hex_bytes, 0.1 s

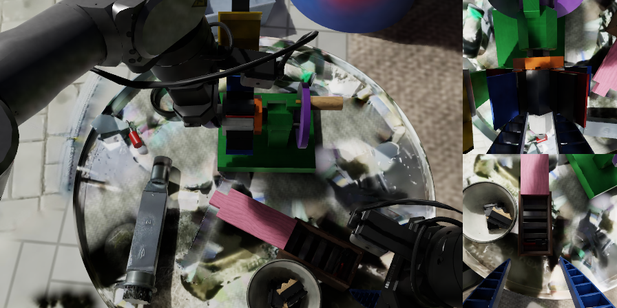R 192 718 145, -36 91 19, 46 0 89, 72. L -26 689 373, 22 97 -1, -2 -1 -100, 30. Camera 797, 0 91 41, 100 0 0

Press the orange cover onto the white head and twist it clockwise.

8008008008008008004BE7EF7F97FD8067F07FEFFF
